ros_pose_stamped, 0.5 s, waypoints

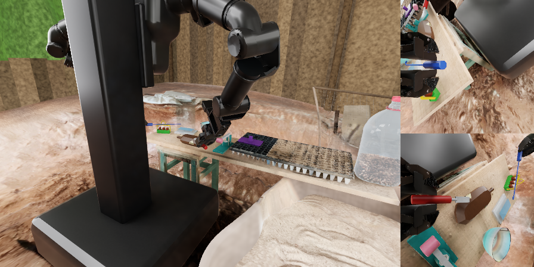R 149 -164 57, 41 58 -70, 82 -58 0, 18. L 189 256 92, 24 -51 -83, 66 71 -24, 17. Camera -701 -649 447, 82 48 -32, 51 -86 0
right_pose: {position: {x: 0.1491, y: -0.1643, z: 0.0573}, orientation: {x: -0.819, y: -0.425, z: -0.343, w: 0.175}}
right_gripper: {position: 0.0179}
left_pose: {position: {x: 0.1888, y: 0.2561, z: 0.0916}, orientation: {x: 0.317, y: 0.902, z: -0.208, w: 0.208}}
left_gripper: {position: 0.0170}

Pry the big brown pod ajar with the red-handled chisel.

right_pose: {position: {x: 0.1492, y: -0.1643, z: 0.0575}, orientation: {x: -0.819, y: -0.425, z: -0.343, w: 0.174}}
right_gripper: {position: 0.0000}
left_pose: {position: {x: 0.2068, y: 0.2634, z: 0.0553}, orientation: {x: 0.426, y: 0.855, z: -0.163, w: 0.247}}
left_gripper: {position: 0.0000}
